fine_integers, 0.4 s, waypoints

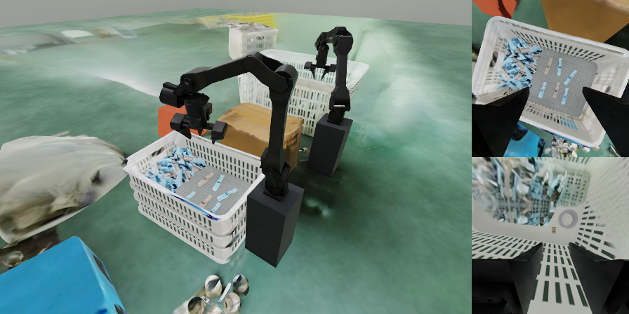R 244 -680 360, 3 -16 -99, -98 -19 0, 40. L 301 333 393, 19 -28 -94, -93 -37 -8, 86. Camera -222 835 841, 48 -65 -59, -81 -59 0
24373,-67973,35970,23395,-19221,1927,4029,30128,33324,39301,24527,-16945,4838,8600

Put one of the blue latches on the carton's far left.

24531,-67963,44636,23317,-19177,2300,4000,28844,33871,34150,21527,-20904,1883,8600
